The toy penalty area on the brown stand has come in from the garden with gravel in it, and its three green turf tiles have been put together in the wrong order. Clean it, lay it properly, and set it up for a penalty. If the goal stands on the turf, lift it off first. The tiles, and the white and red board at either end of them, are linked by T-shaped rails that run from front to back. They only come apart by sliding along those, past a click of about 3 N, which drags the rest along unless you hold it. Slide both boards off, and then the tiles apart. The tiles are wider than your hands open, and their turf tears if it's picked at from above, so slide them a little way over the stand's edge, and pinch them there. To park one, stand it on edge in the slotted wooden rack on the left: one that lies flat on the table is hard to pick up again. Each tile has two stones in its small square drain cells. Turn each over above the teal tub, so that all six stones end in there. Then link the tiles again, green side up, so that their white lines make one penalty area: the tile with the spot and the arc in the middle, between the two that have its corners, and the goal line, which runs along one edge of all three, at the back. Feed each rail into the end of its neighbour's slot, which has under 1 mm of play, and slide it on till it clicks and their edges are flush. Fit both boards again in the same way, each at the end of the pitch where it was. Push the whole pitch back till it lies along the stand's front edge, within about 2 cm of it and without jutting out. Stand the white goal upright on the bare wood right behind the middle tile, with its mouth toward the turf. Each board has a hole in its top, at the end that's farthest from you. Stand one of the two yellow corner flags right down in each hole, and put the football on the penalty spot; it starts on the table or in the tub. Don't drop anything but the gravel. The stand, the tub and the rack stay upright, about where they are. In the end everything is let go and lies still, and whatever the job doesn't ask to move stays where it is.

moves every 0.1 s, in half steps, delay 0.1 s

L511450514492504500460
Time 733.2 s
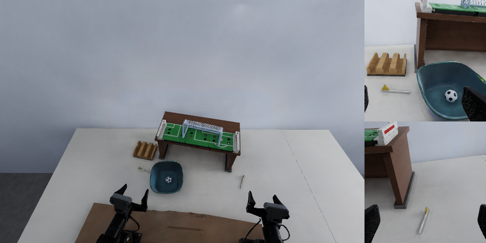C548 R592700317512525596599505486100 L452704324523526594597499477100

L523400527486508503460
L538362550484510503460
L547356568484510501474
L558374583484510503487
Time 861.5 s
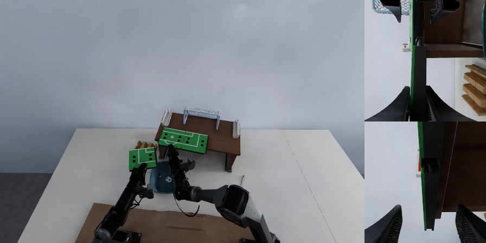C548 R486693372475501597500600499053 L458690348528511596496599490014

R504502506 L494496500
R504500506 L494496500
R504500506 L494496500
R502500504 L494496500
L494496500
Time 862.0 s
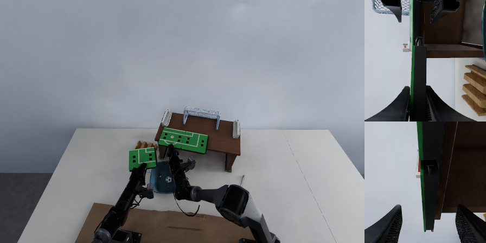C548 R486693373475501597500600499053 L458690348527510596496599490014

L494496500
L494496500
L494496500
L494496500
L494494500
L496494500
L496496500
L496496500
L496496500
L496496500
L496496500
L496496500
L496496500
L496496500
L496496500
R497500514 L496496500
R493500528 L496496500
R490498541 L496498500
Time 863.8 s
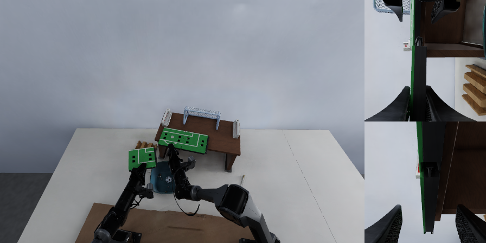C548 R485693375475501597501600499053 L457690348527510596496599490014

R488496543
R491496528
R495498512
R498498502
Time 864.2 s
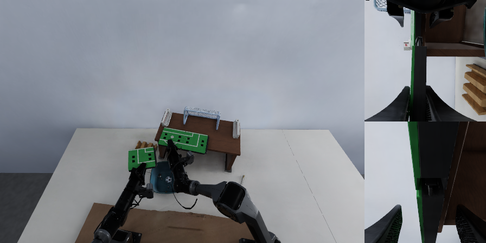C548 R484694380475502597501600499053 L457690348527510596497599490014

hold
R498498500502500500460
R498498500502500500460
R498496500502500500461
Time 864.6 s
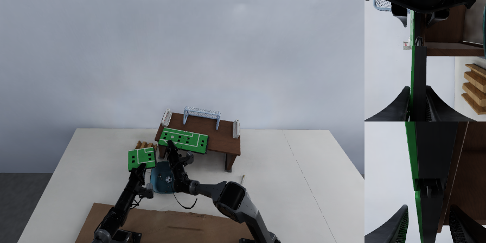C548 R484694380475502597501600499020 L457690348527510596497599490014

R500494500502500500480
R500500500500500500487
R500500500500500500487
R500500500500500500487
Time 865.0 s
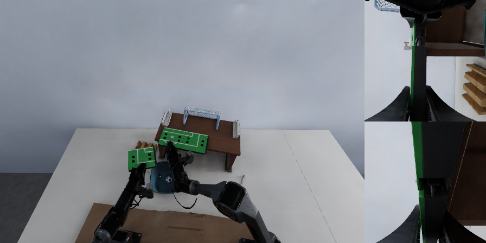C548 R484693380475501597501600500014 L457690348527510596497600491014

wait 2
R526502493
R553502485
R575502480 L542504500504516502490
R589504482500500500490 L582508500510534504490
R593502484 L614508489514548499490
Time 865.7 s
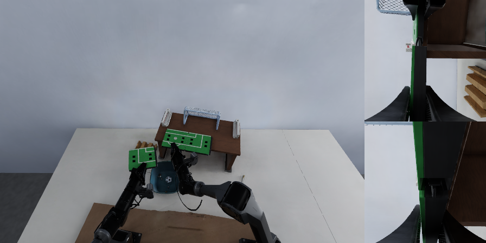C548 R492693377473501596501600500014 L461689348532507594497600494014

R593502482 L623512476514554497490
R593502482 L614512465510552492490
R591502482 L598512463508546490490
R591502482500502500490 L565508479504530494490
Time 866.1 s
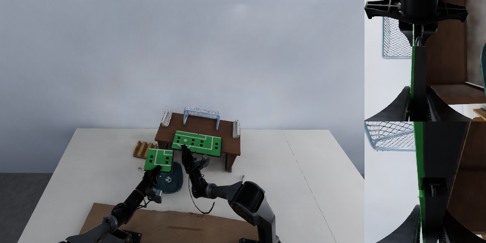C548 R507693374472501596501600500014 L481693344559501581499600500014

R591502480 L536502498502516496490
R565500487 L517502513500506498490
R538500492 L513500521
R520500497 L509498518
